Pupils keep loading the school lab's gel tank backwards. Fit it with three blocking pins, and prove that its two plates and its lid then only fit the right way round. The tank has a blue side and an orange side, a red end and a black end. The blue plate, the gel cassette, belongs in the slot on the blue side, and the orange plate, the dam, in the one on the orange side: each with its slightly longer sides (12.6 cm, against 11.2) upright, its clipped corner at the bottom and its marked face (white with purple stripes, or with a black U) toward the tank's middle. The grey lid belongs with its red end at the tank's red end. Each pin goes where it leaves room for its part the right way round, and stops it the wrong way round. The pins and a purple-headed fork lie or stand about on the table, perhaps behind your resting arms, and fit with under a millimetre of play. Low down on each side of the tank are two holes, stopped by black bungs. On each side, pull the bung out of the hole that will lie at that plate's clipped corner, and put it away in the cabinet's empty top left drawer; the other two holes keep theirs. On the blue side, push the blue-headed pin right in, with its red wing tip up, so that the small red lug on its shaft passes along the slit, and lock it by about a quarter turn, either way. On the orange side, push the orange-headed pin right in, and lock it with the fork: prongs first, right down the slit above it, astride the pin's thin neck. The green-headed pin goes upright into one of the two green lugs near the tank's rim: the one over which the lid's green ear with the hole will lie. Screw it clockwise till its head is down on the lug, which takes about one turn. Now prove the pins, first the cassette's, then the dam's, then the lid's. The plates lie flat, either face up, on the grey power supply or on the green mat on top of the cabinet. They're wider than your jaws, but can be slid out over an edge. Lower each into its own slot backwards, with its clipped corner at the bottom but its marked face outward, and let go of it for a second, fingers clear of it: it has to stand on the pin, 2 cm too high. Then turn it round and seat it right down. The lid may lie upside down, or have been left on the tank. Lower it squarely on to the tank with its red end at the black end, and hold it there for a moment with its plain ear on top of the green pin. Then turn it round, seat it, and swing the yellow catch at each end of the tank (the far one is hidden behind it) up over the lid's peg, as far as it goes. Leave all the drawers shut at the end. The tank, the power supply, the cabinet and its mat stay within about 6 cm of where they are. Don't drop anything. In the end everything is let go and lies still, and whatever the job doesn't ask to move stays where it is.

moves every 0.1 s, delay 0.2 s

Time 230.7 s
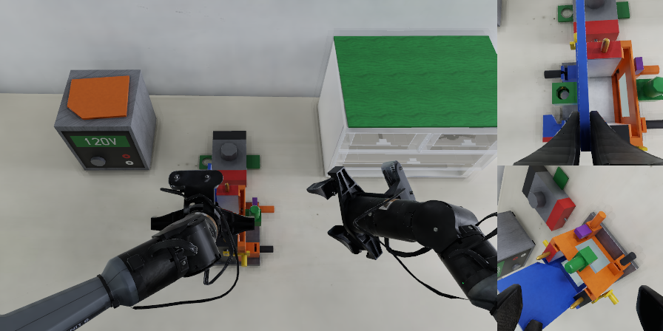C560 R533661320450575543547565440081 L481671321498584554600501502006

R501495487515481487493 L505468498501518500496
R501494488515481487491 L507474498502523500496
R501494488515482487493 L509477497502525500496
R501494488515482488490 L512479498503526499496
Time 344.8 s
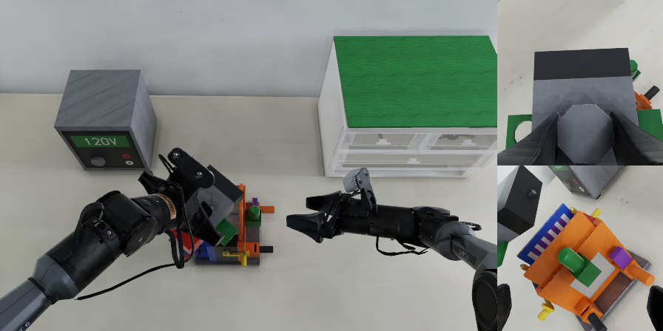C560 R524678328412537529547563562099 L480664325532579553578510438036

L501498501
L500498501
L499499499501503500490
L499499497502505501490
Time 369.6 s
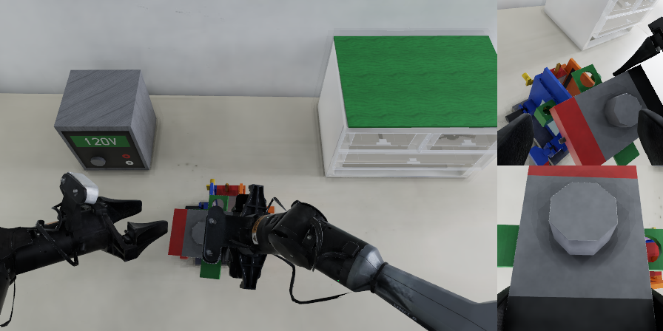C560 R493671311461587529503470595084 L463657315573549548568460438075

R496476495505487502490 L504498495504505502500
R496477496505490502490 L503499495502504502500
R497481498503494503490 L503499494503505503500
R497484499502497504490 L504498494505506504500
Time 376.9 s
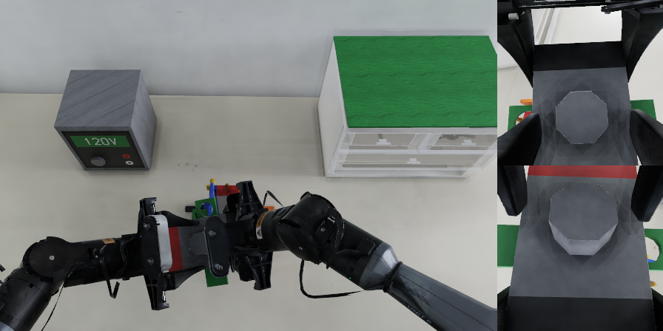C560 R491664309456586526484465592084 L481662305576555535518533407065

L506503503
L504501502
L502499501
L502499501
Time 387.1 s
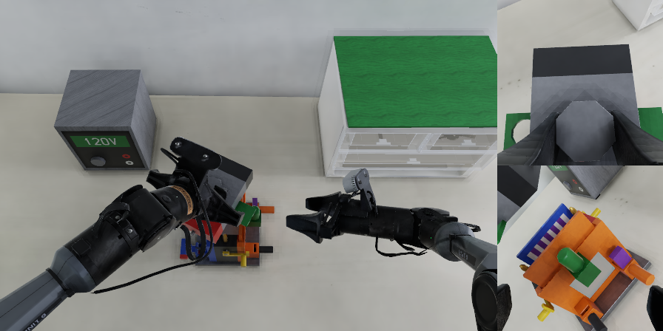C560 R523678328412537530547563562099 L485660329528577558590500457036

L499505500497492501490
L499505500497492501490
L499505500497492502490
L499505500497492502490
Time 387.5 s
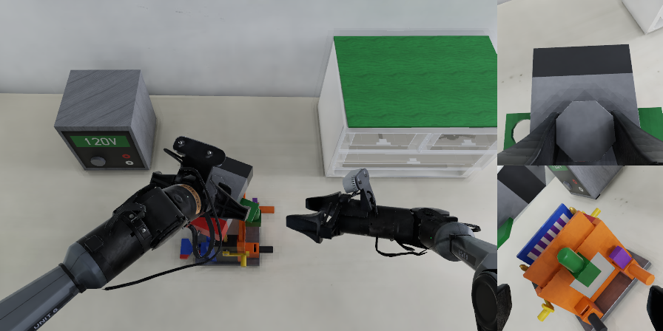C560 R523678328412537530547563562099 L486661330523578559593499464036

L499505500498492502490
L499505500498492502490
L499505499498491502490
L498505499498491502490
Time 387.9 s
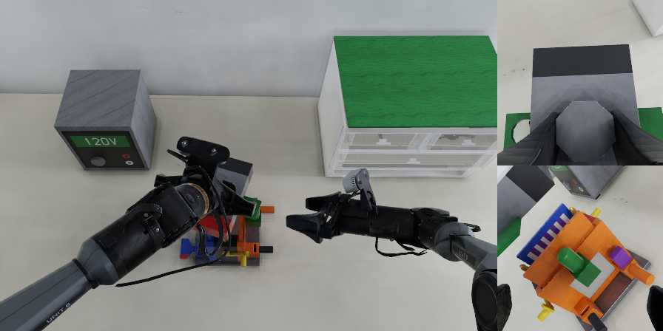C560 R523678328412537530547563562099 L487662331519579559596498471036

L498505499498491502490
L497505500498491502490
L497506499499492502490
L497506499499492502490
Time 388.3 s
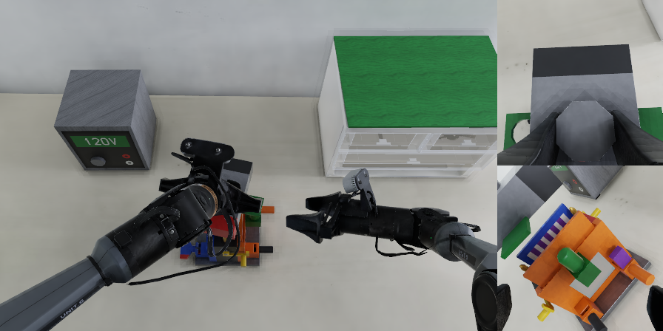C560 R523678328412537530547563562099 L488664331513579559598498480036

L498506499499492503490
L497506499499492503490
L497507499499492503490
L496507499499492503490
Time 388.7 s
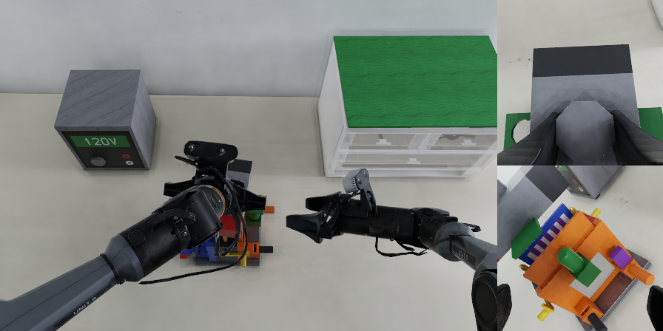C560 R523678328412537530547563562099 L489665332509580560599498487036

L496508499499492503490
L496508499499493502490
L496508498500493502490
L496509498500494503490
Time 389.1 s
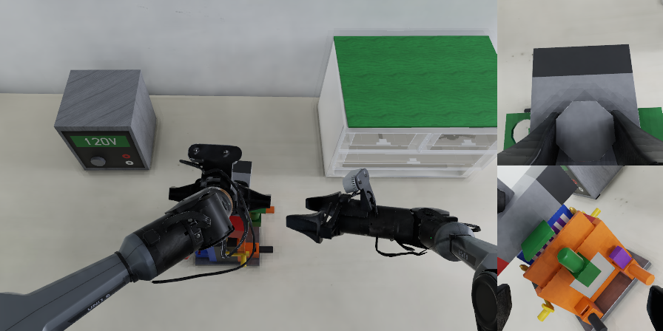C560 R523678328412537530547563562099 L490668332505580560600499494036

L495507498500495503490
L494507497499496503490
L493507497498497503490
L493509497499497503490
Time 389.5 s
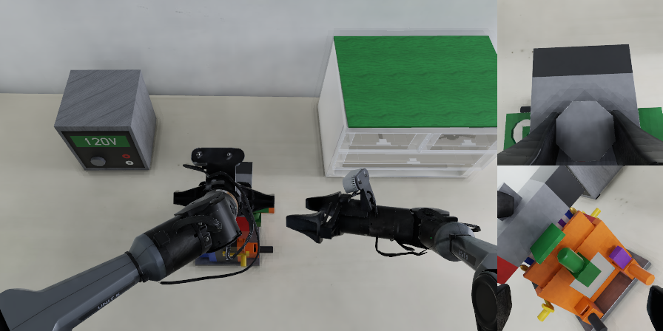C560 R523678328412537530547563562099 L491669332503580560600498498036

L493511497499498503490
L493510497499498503490
L494508497499499503490
L494505497499499503490
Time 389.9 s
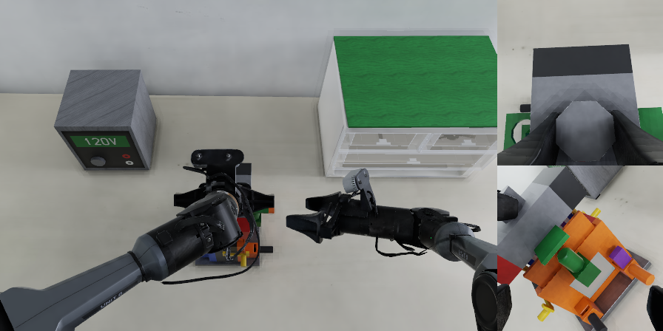C560 R523678328412537530547563562099 L490671332502580560600498500036

L494504497499499503490
L494504497499499503490
L494504497499499503490
L494504497500499503490
L495503498
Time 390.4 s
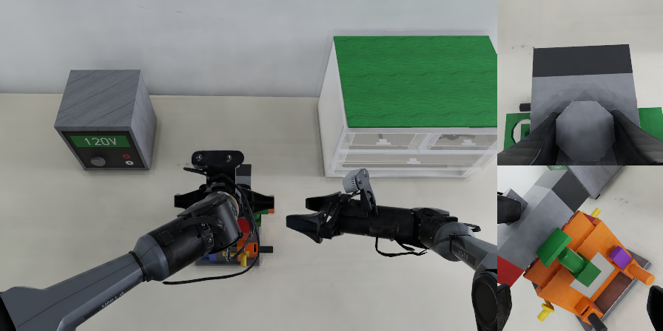C560 R523678328412537530547563562099 L490672332502580560600498500036

L496502498
L498500499
hold
hold
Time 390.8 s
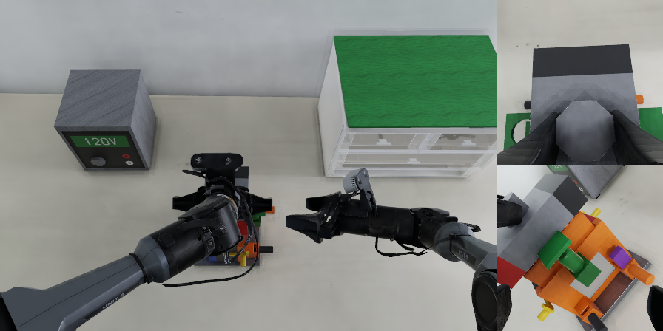C560 R523678328412537530547563562099 L489673332500580560600500500036

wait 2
L498500502
L496502503500499499490
L497502503
L499501502
L501499503
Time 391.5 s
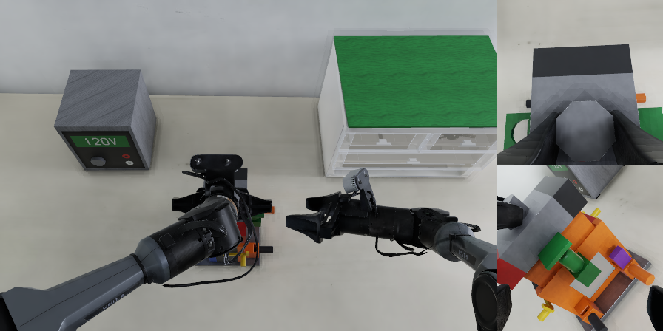C560 R523678328412537530547563562099 L488674331498581559600501501036

L501498503
L501501503
L501504503
L501506502
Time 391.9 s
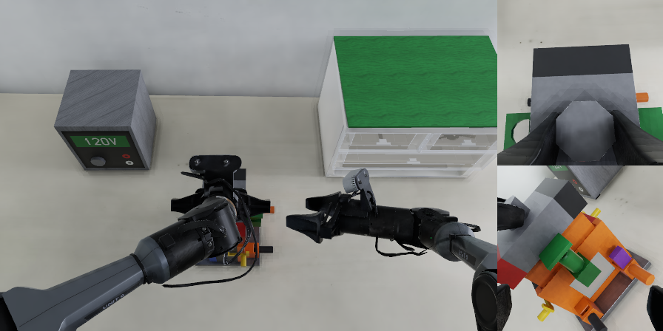C560 R523678328412537530547563562099 L488674331498581559600501501036

L501508502
L501508502
L501509502
L501511502
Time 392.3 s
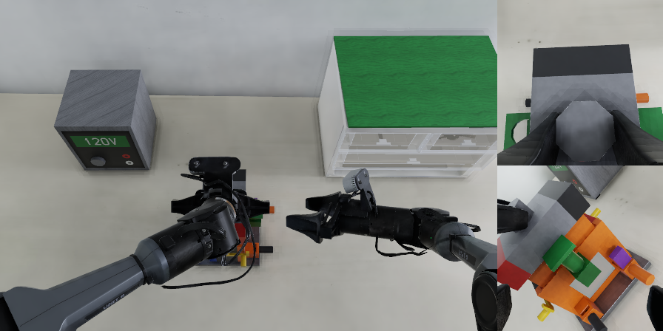C560 R523678328412537530547563562099 L488675331499580559600500501036

L501512501
L500511501
L499510500
L500500500500500500490
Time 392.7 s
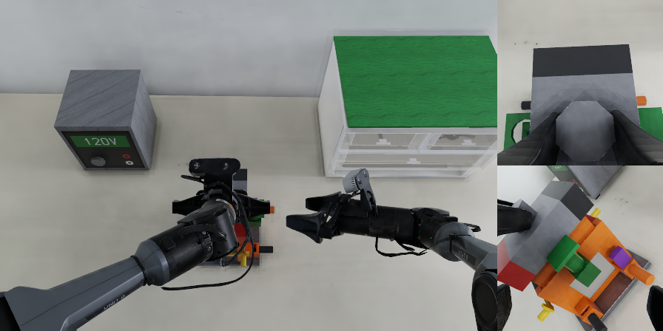C560 R523678328412537530547563562099 L489676332501579561600498501036

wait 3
L499502500
L499503500
L499503500
L500503500
L500503500
L500502500
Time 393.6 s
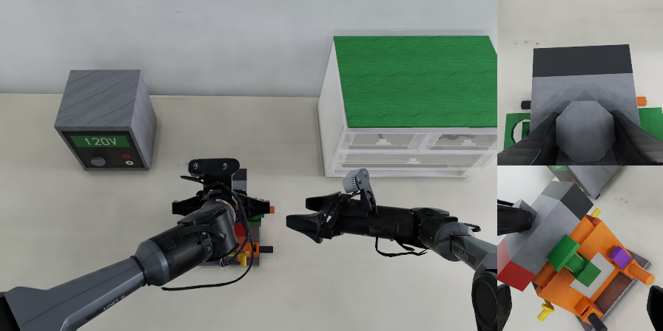C560 R523678328412537530547563562099 L488676332500579561600498502036

L500502500
L500502500
L500502500
L500502500
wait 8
R500494494504496495500 L500493500
R500488489508492490500 L500485500
R500482485511489485500 L502477499500505501490
R500480484513488483500 L504469498499509500490
R501481484513489482500 L508468496499515499490
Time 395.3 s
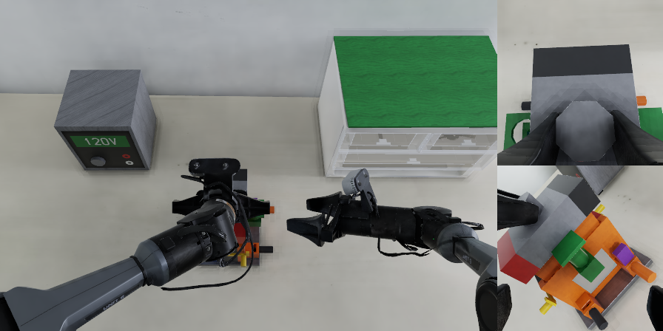C560 R524676326413540527547558566099 L488676332501580561600499500036

R501482484513489482500 L511468495500520498490
R502484484513490482500 L512473493501523498490
R503484484513490482500 L515475493502524497490
R503485485513490482500 L517477492502525497490
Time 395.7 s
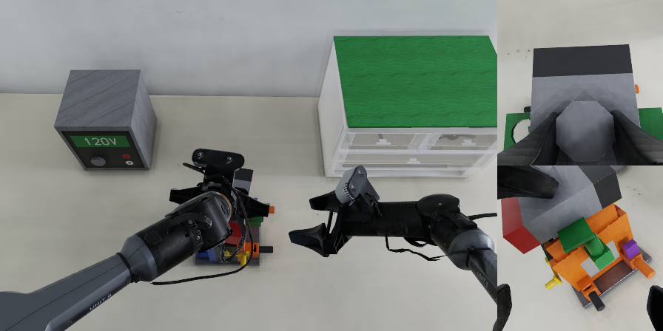C560 R524670319419554521546537581099 L490670330510582557598503479036

R504485486514490482500 L516481491502525497490
R504485486514491482500 L516483490503525497490
R504484486515491482500 L517483489503525497490
R505484487515492482500 L517483488504524496490
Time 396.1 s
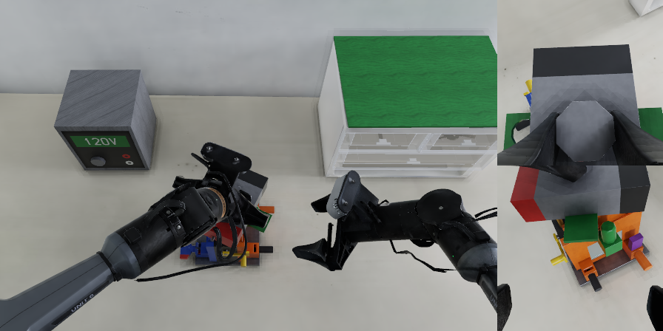C560 R524665313428567518539517590099 L493668328525582551588503453036

R505484488515492483500 L517483488504524496490
R504486488515492484500 L518484487505524495490
R503487489515492484500 L518484487505524496490
R500492494514493486500 L518485486506524495490
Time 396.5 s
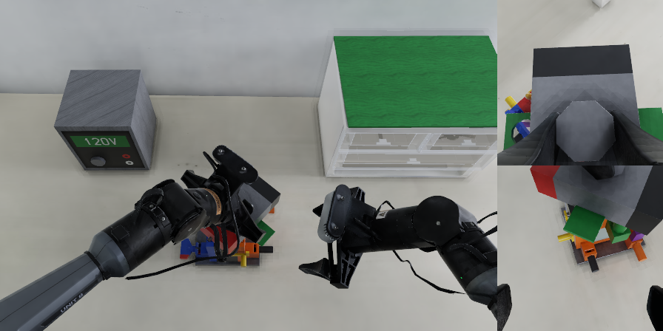C560 R525662306440578519528498596099 L497667324537582544572504430036

R498495499513495489500 L517485486506524495490
R498496504510498494500 L517485486506524495490
R498494506507500498500 L517485486506524494490
R498493506505501501500 L517487485506524494490
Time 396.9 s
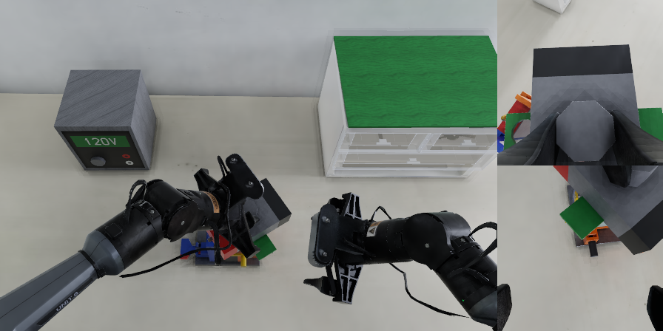C560 R525662303449583521519487597099 L501668321547581535553506415036

R498493506504501501500 L516490484505524495490
R498493506504501501500 L515492483504525495490
R498492506504501501500 L514494482504525495490
R498493505504501501500 L514495482504523494490
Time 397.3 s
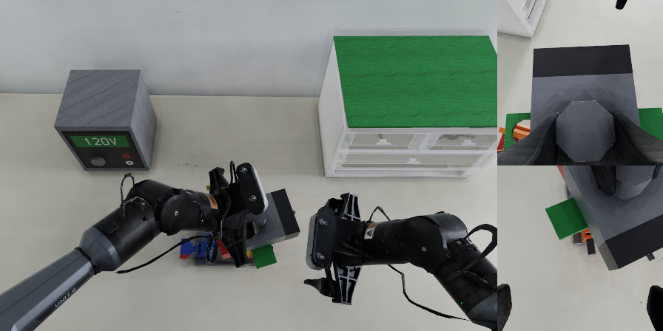C560 R525662303450584522518485597099 L504667317558577526528511405036

R499495503503501501500 L513494484503520494490
R500497502 L512493486502517494490
L509491490501511495490
L508492490500510495490
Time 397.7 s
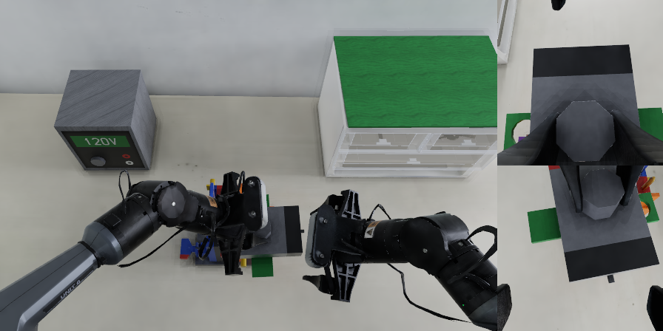C560 R525661304450583526519481596099 L507669313564575514504515401036

L509492490500510494490
L509493488500512494490
L510493487501512494490
L508491490500508495490
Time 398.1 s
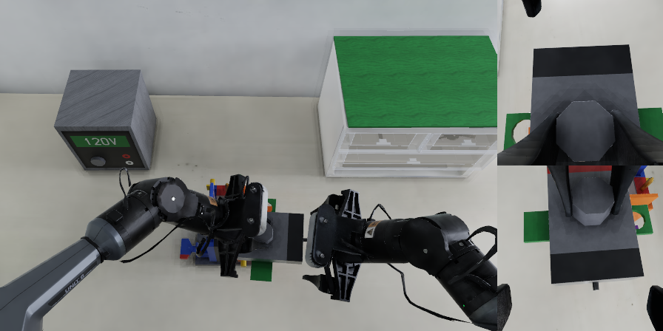C560 R525660305450583526519481596099 L508670311567574507491517402036

L507490492499505495490
L506489494498502495490
L506488495498501496490
L506488495498501496490
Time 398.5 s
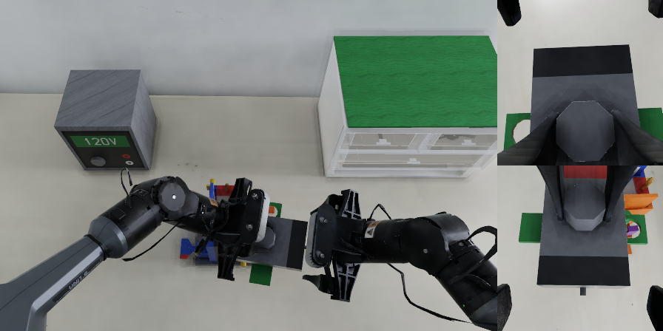C560 R525660305450583526519481596099 L509671310568573504485519403036

L506488495498501496490
L506489496498501496490
L505490498499500497490
L503492500
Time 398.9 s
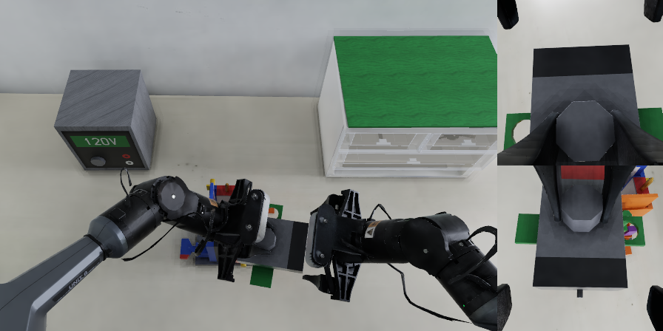C560 R525660305450582526519481596099 L510670309570572502485517403036

L501496501
L500498500
hold
hold
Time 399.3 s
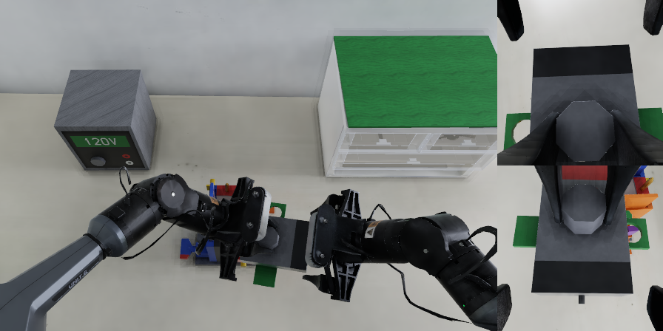C560 R525660305450582526519481596099 L511668309571571502485518403036

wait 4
R496508503
R492515506499500501500
R493514505
R492519504
R491519503
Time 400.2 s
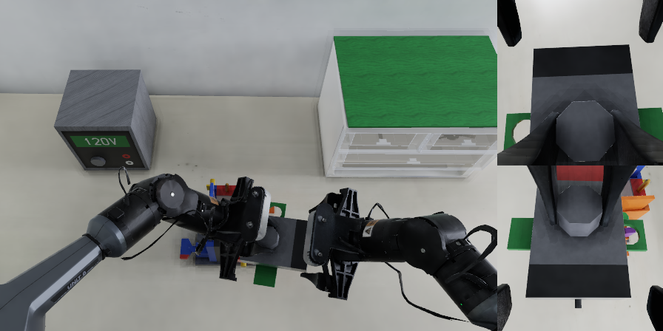C560 R524661306449582527520480596099 L511668309571571502485518403036

R491520504499499501500
R493515502
R494513501
R494513501
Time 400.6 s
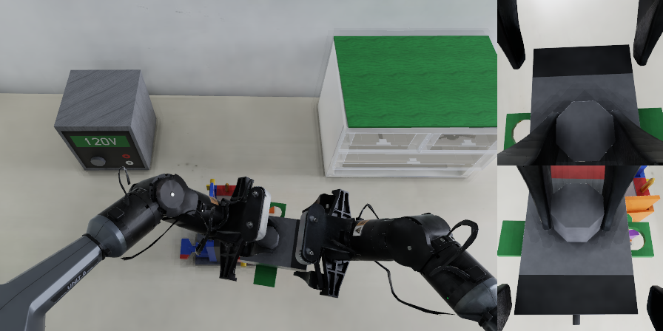C560 R522666308449581527520480596099 L511668309571571502485518403036

R494514501
R494515501
R494514501
R494513500
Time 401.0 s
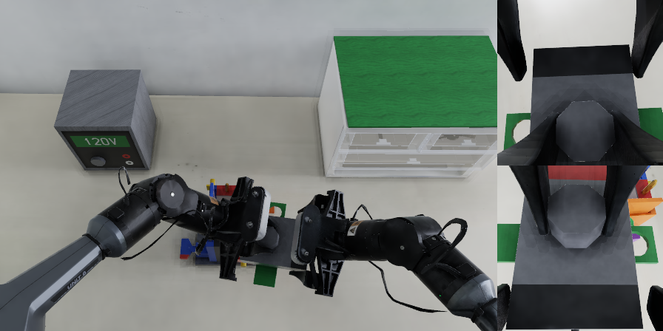C560 R520668308448581527520480596099 L511668309571571502485518403036

R496511500
R498509499
R499508498
R499507498
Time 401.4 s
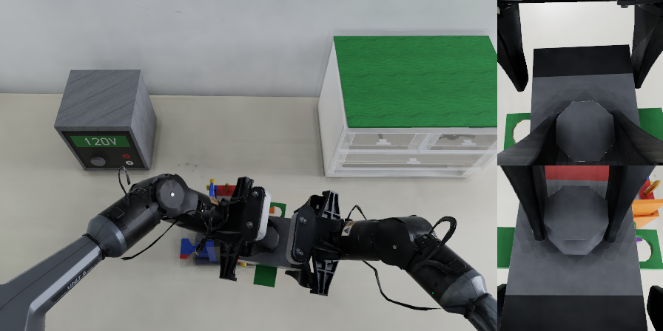C560 R519669309448581527519480596099 L511668309571571502485518403036

R499507498
R499507498
R499506498
R500504499
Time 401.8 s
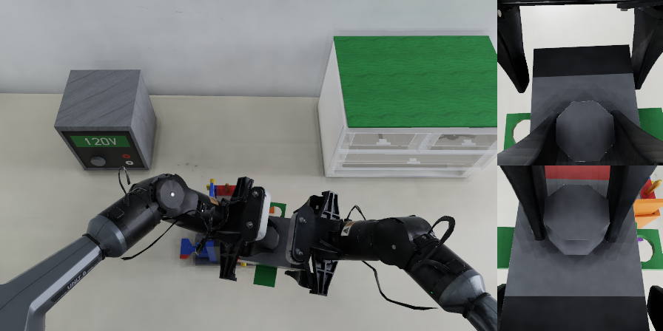C560 R519670309448581527519481596099 L511668309571571502485518403036

R500502500499500500460
R500500500500500500460
R500500500500500500460
R500500500500500500460
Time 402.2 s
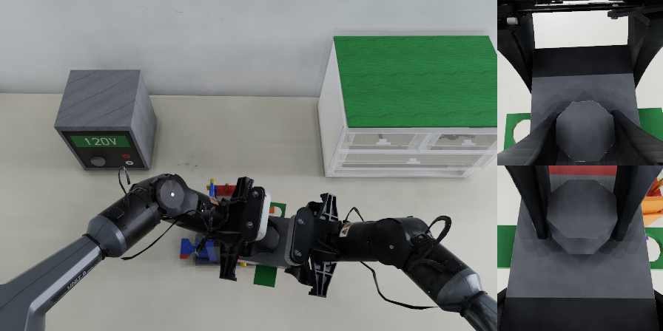C560 R519671308448582526519482596084 L511668309571571502485518403036

R501500500500500500460
R501500500500500500460
hold
hold
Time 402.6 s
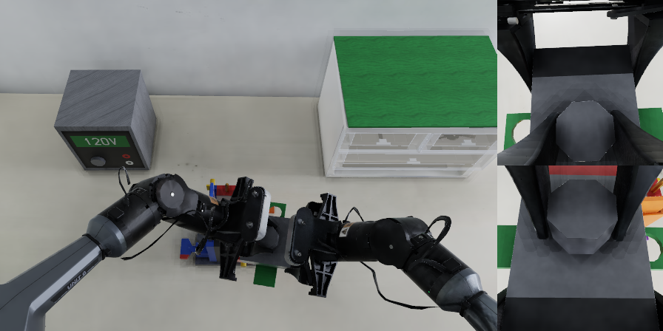C560 R519671308448582526519482596084 L511668309571571502485518403036

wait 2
L500500500500500500516
L500500500500500500516
L500500500500500500513
R499497501
R498495502 L500503501
R498496502 L500502501
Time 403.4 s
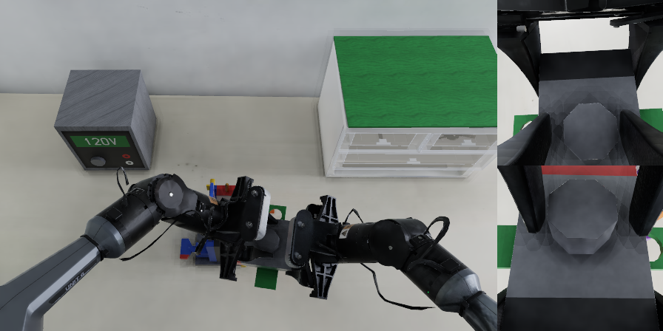C560 R519673308449582525518482597084 L511667309571570503486518403051

R499496502 L490493500
R499496502 L480483500
R499497501 L471476500498498500506
R499498501 L466473500497496499506
L475482500497497499500
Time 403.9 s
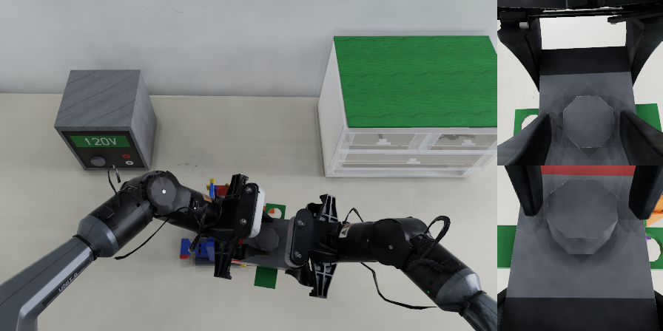C560 R519672308448582525518482597084 L506663309572570503487517402054

L478491500493493497508
L478497502490488496507
L477500502486484494510
L477503502484483493507
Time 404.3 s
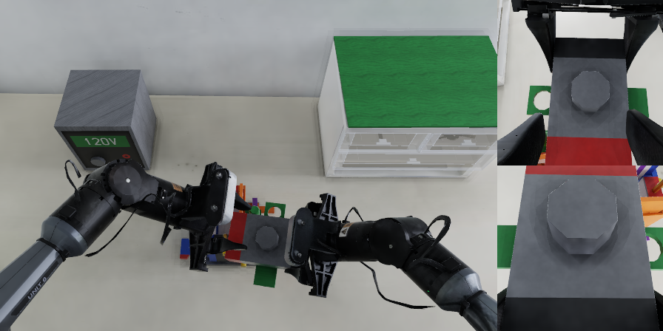C560 R518672308448582525518482597084 L499658310573568505494513401061

R494495504499507501490 L479505502484483492509
R488490509498514501490 L480506501484483492506
R483487514497520502490 L481506501484483492509
R482486518498523503490 L481506501485483492507
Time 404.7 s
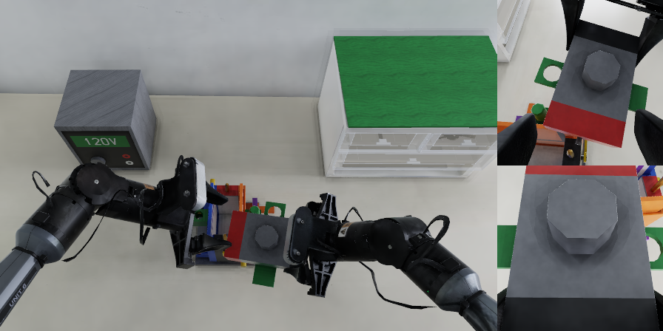C560 R518671309449582526522483596084 L491659312577564510515497401073

R481488519498524504490 L481507502485483491509
R481489518498524504490 L481507502485483491506
R481491517499524503490 L481508502485483491509
R482492516499523503490 L481508501485483491506
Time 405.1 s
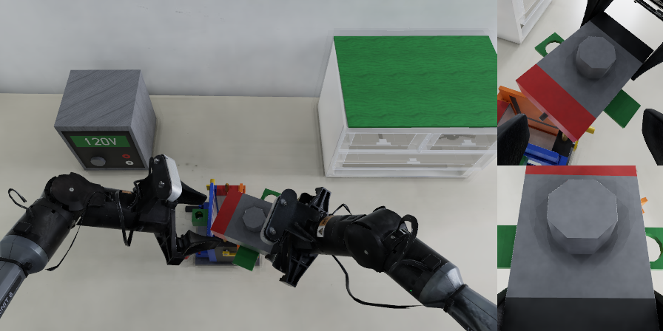C560 R511667313457583535548489587084 L484661314579558517536477410086

R482493515500523504490 L481508501485483491509
R482494514500523504490 L482508501485483490507
R482496511500523503490 L482508501485483490505
R482497510500523503490 L482508501485483490500
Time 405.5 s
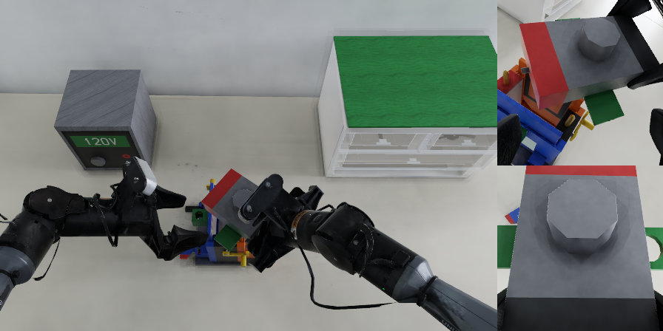C560 R506666318465583544570492571084 L477663315580554525551460424098

R483498509501523503490 L481508501486483490500
R483499508501522503490 L481508501486483490500
R484500507502522503490 L481509501486483490500
R485501506503522502490 L482509501486484490500
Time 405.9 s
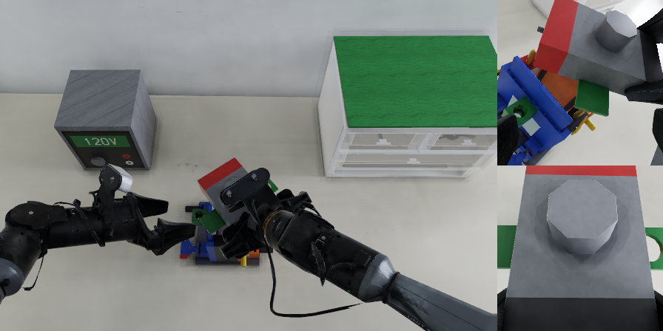C560 R500666320476583551587495549084 L471665317579551534561444444099

R485503505504522502490 L482510500486483489500
R486504504505522502490 L481510500486483489500
R487506503506522502490 L481510500487483489500
R489507503506522502490 L482509500488484490500
